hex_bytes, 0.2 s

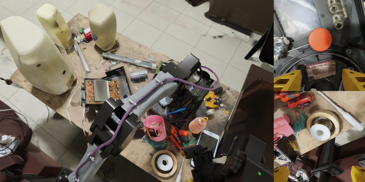R 156 589 19, -33 93 17, 20 25 -95, 72. L 184 688 301, 33 94 10, 56 -11 -82, 47. Camera 757, 0 90 43, 100 0 0

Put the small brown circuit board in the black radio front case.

80080080080080080039778080665C8688217A95D7
